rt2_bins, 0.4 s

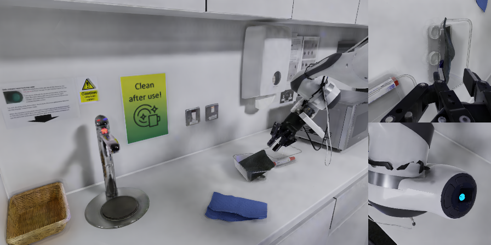R 609 -204 121, 29 58 -76, 35 67 65, 33. Camera 132 642 533, 75 -58 -31, -61 -79 -2

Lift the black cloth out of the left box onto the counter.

0 128 128 127 128 128 128 159
